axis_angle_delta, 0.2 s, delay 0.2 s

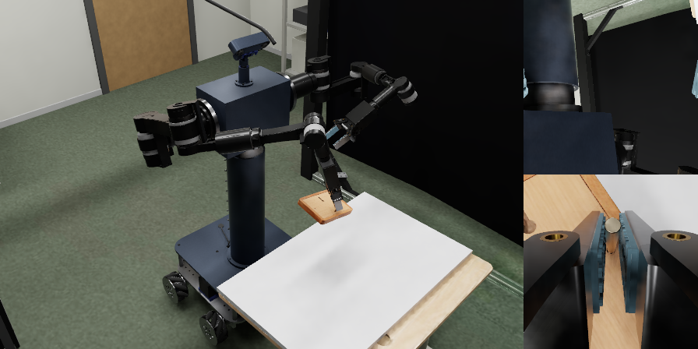R 553 -7 266, 12 28 -95, 87 -49 -4, 7. L 299 215 307, -27 -77 -57, 91 -41 11, 84. Base. Camera 1428 -1074 1317, -63 53 -56, 64 77 0

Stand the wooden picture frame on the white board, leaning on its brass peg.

right position: 0.0 0.0 0.0; rotation: -0.88 -0.28 -0.37 0.1; gripper: 0.0
left position: 2.0 -7.8 3.7; rotation: -0.41 0.85 0.34 42.3
base: 0.0 0.0 0.1
